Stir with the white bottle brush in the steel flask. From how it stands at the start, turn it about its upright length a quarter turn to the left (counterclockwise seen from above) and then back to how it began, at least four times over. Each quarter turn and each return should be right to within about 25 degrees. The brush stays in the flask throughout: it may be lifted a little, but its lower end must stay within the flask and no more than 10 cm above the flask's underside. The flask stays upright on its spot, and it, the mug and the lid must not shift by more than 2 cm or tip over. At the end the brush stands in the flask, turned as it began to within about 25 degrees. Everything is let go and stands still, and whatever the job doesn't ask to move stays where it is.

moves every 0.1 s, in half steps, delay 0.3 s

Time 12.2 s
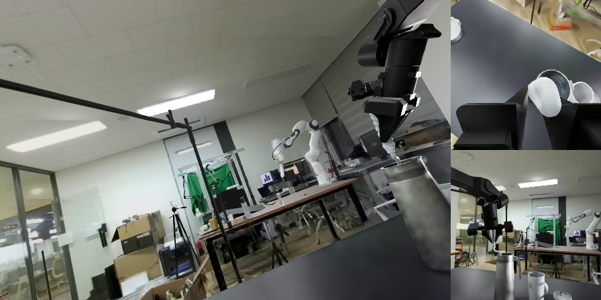C488 R598501366473580553582490557011

R500498496501482498490
R500500496499484497490
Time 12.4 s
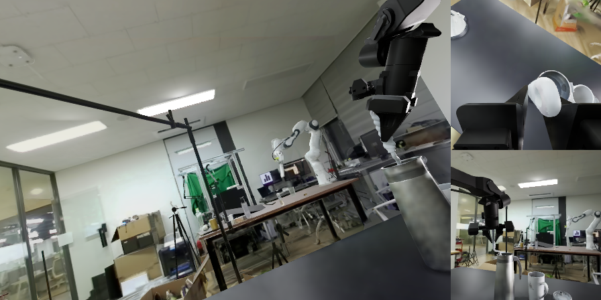C488 R599501366469581549575489565011

R501500498499488497490
hold
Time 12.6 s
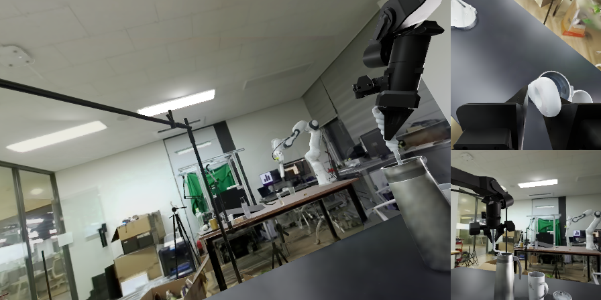C488 R599501365466582546569488571011

hold
hold
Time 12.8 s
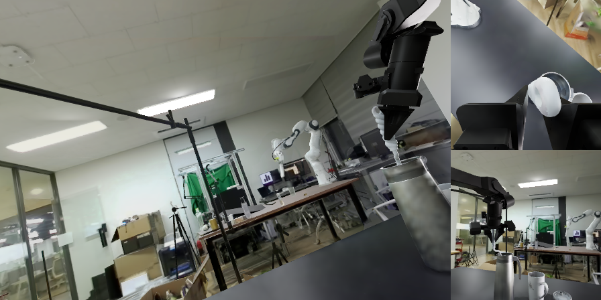C488 R599501365464582545566488574011

hold
R497500501501508503491
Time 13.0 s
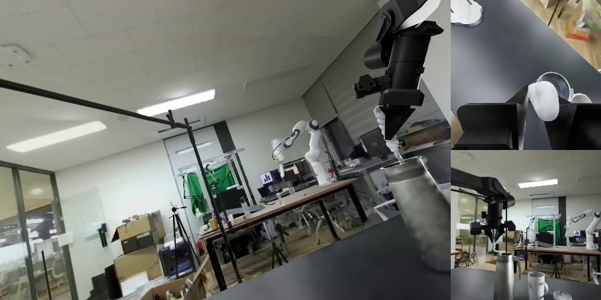C488 R599501365464582544564488576010

R497500503501516503491
R498502506500528504491
R497502507501536507491
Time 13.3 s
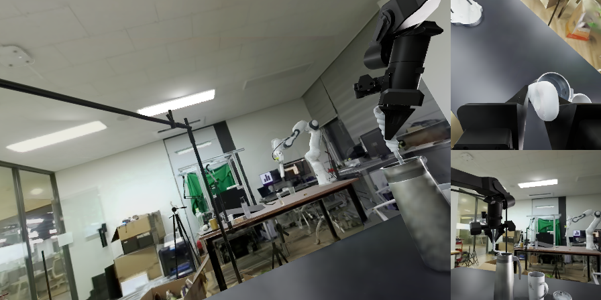C488 R599501365464582544565488575010

R498502510503540508491
R498502510503540508491
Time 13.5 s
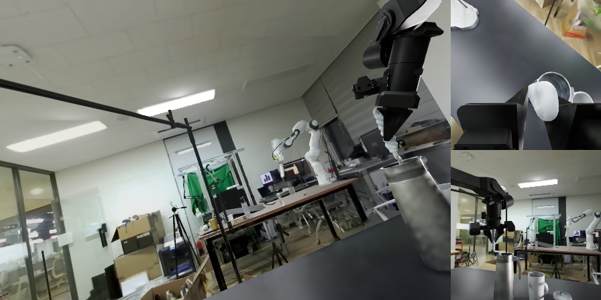C488 R599501365466582547570489571010

R500502511501540507491
R502502512501540507491
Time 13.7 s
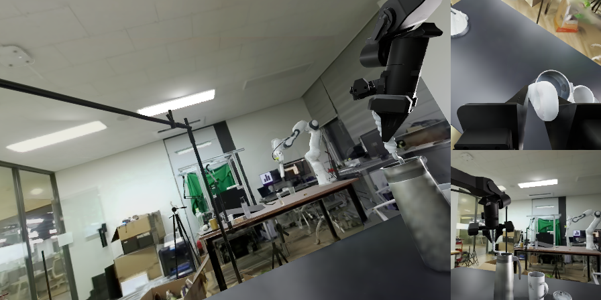C488 R598502366471581551579490561010

R503502510501540507491
R503502510503540508491
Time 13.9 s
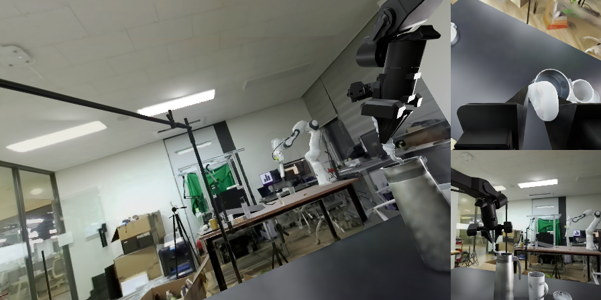C488 R598502367477580556587491549010

R504500510503540508491
R504502512501540509491
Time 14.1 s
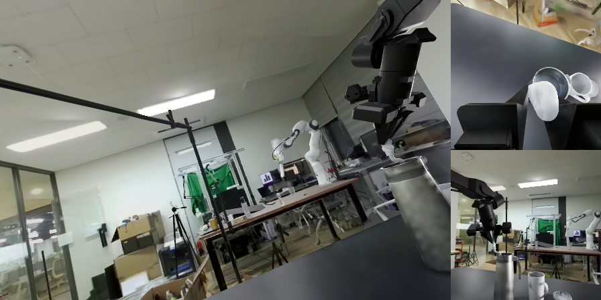C488 R598502368484579559593492536010

R506500511501540507491
R506502511501540507491
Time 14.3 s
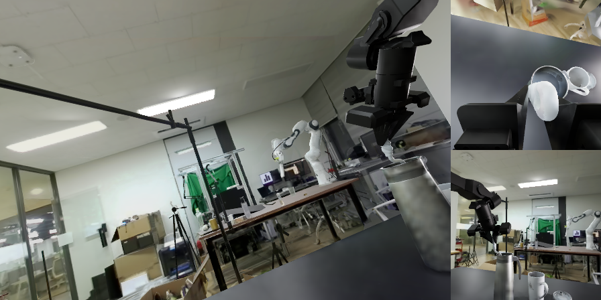C488 R598503368491579561597494523010

R507502509501540507491
R509502510503540508491
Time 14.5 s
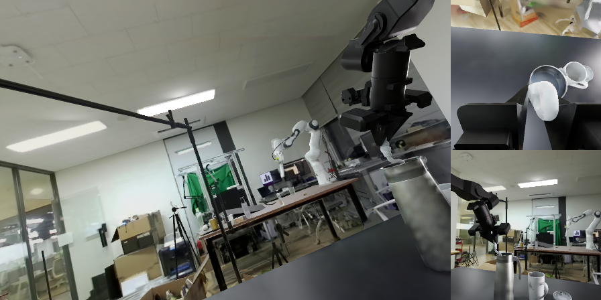C488 R598503370497578562600496509010

R509502510503540510491
R509502510501540509491
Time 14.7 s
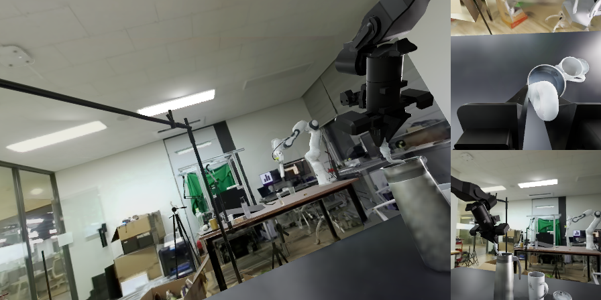C488 R598503371505578562600498495010

R512500509501540509491
R512502509501540507491
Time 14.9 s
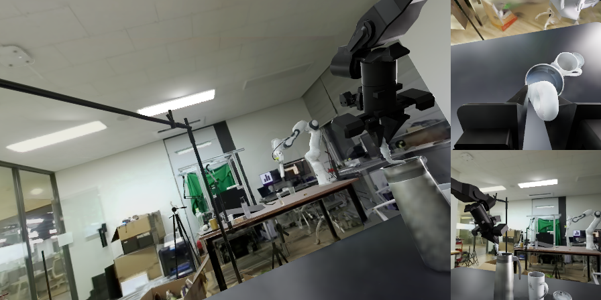C488 R599503372512578562598500481010

R512504509501540507491
R512502507501540507491
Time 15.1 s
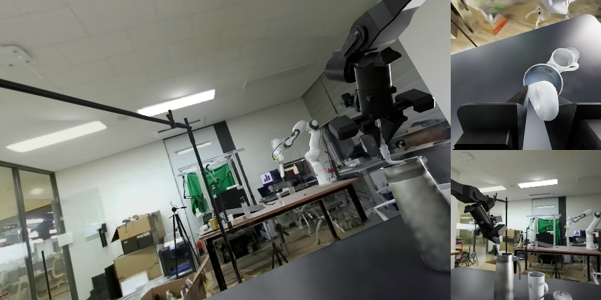C488 R599503373518578560595503468010

R509500506501532507491
R507500503502524505491
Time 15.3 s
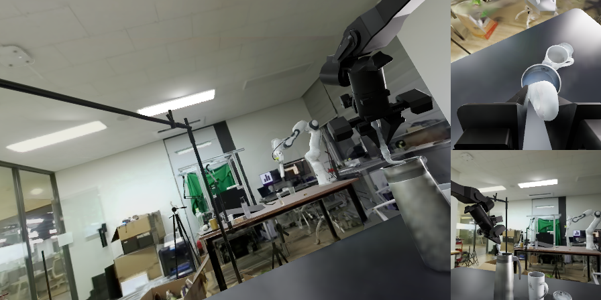C488 R600503374525578557589505455010

R502500501500504500491
R498500499499488497491
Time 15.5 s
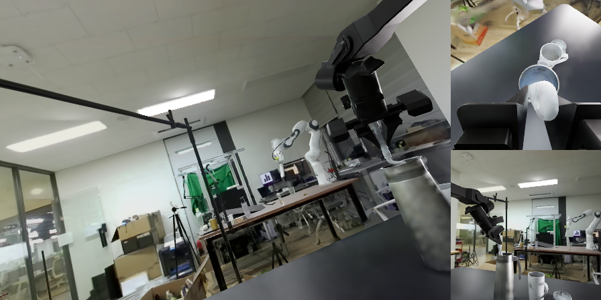C488 R601504374530578555584506446010

R493500495499472493491
R491496494499464491491
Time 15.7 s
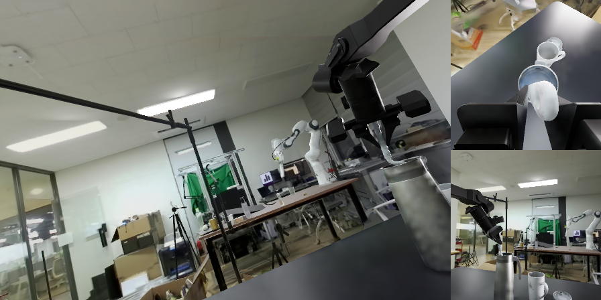C488 R602504375533579552578508438010

R490498492499460491491
R490498492499460493491
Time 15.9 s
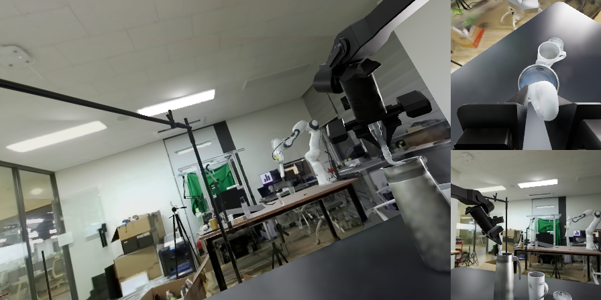C488 R601504374532579553580507441010

R492498493499460493491
R492496493499460491491
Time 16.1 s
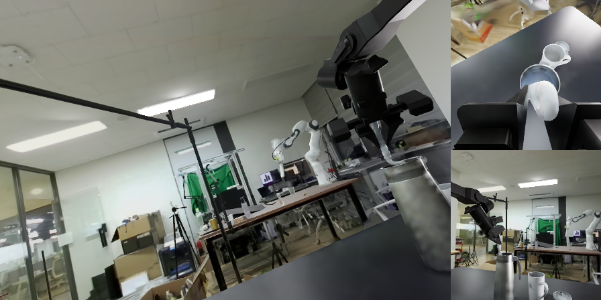C488 R600504374525578557589504454010

R493496491499460491491
R494498489497460490491
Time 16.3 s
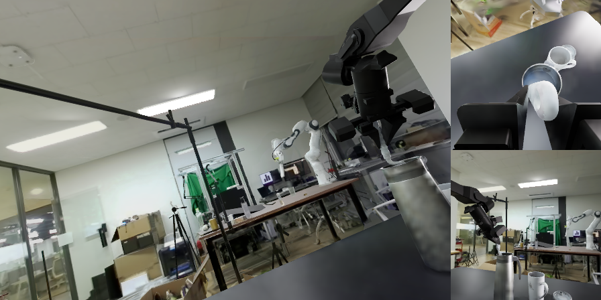C488 R600504373518578560594503467010

R494498489499460493491
R494498489499460493491
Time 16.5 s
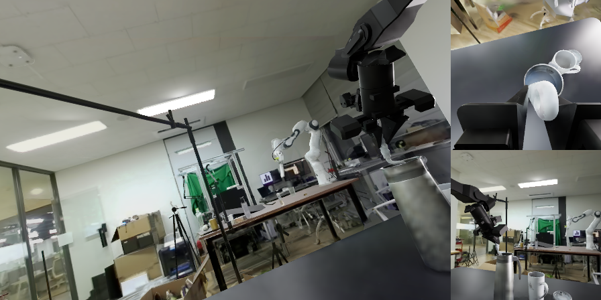C488 R599503372512578562598500481010

R496498490499460491491
R497498490499460491491
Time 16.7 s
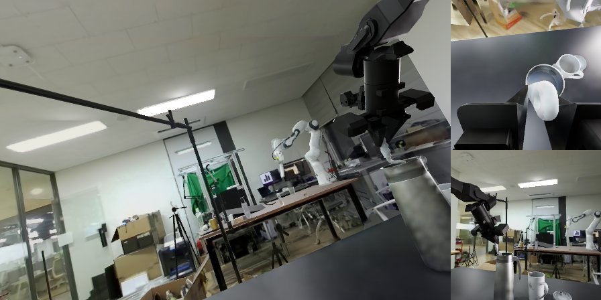C488 R599503371507578562600499491010

R500498489499460491491
R498496488497460492491
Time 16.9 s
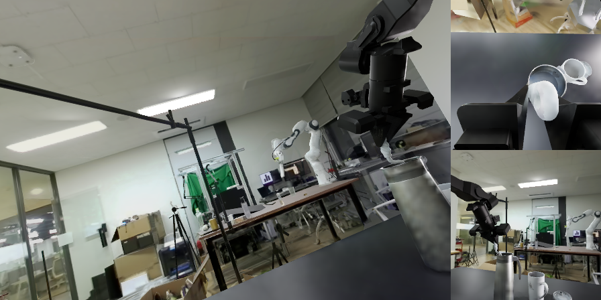C488 R598503370497578562600497509010

R500498489497462492491
R500500489499460493491
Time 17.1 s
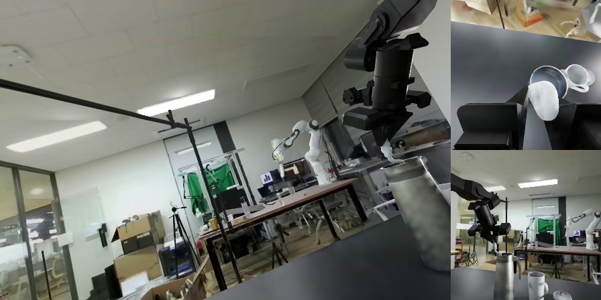C488 R598502369490578561597494523010

R500500489499460493491
R502496490499460491491
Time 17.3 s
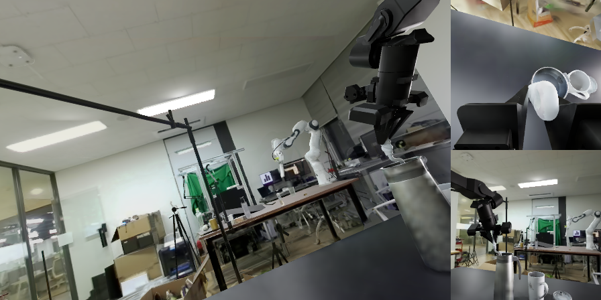C488 R598502368484579559593493536010

R502496490499460491491
R502498490499460493491
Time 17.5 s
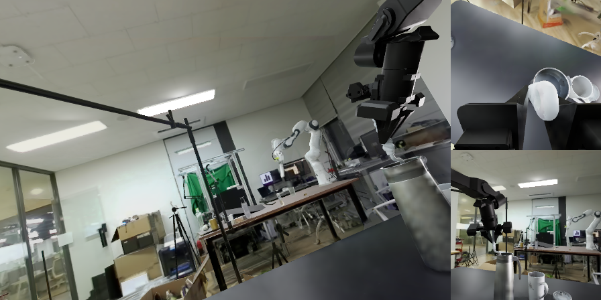C488 R598502367477580556587491548010

R503498493498468495491
R502498494498476495491
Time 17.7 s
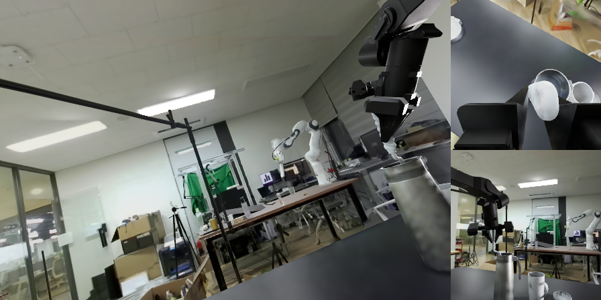C488 R598501366471581552579490560010

R500500500501496498491
R499502504501512503491
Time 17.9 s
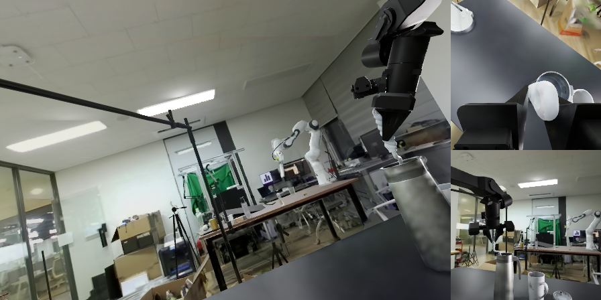C488 R598501365467581548572489568010

R500504506500528506491
R499502508501538507491
